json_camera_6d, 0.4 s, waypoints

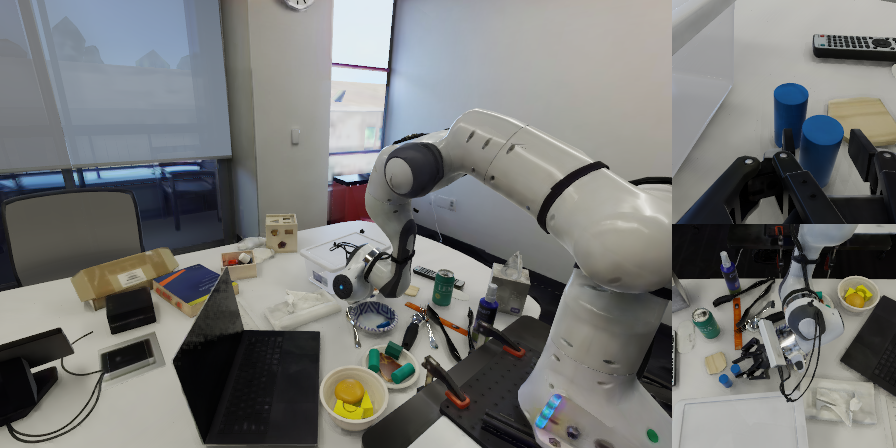R 188 213 1197, 50 11 86, 83 23 -51, 46. Camera 673, 3 -93 -36
{"arm": {"position": [0.188, 0.213, 1.197], "rotation": [0.249, -0.968, -0.026, 0.830, 0.228, -0.509], "gripper": 0.046}}

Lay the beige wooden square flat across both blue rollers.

{"arm": {"position": [0.173, 0.181, 1.151], "rotation": [0.305, -0.952, 0.005, 0.790, 0.250, -0.559], "gripper": 0.046}}
